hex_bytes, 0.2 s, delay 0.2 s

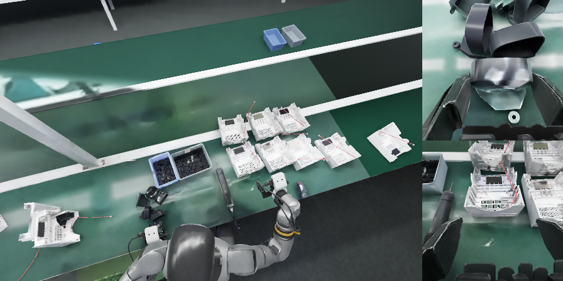R 257 858 216, -29 61 73, 94 4 34, 82. L -233 998 28, -26 63 74, 96 7 28, 59. Camera 1031, 2 91 42, 100 -2 0

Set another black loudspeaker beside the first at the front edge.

8008008008008008000007FD80D7F98008008001DE
